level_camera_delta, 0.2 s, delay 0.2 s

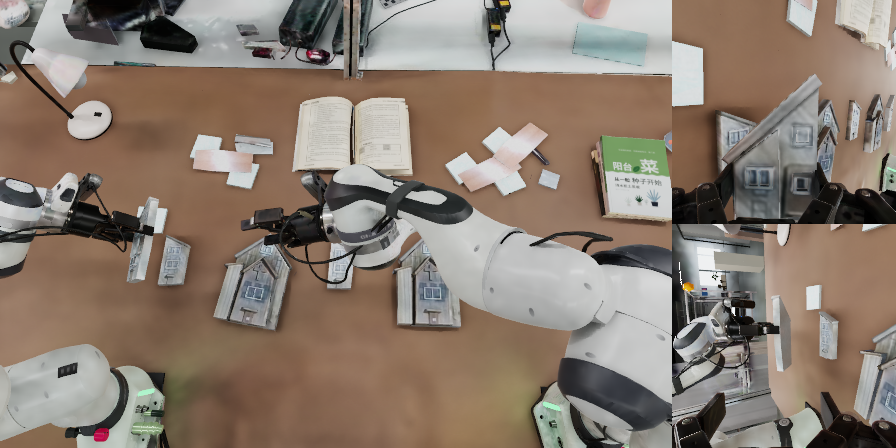R -187 872 337, -93 37 1, 37 93 -1, 87. L -478 995 380, 71 70 0, 70 -71 1, 72. Camera 1129, -1 93 38, 100 1 0

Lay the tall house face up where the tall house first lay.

R500500500 L453520499500500529460
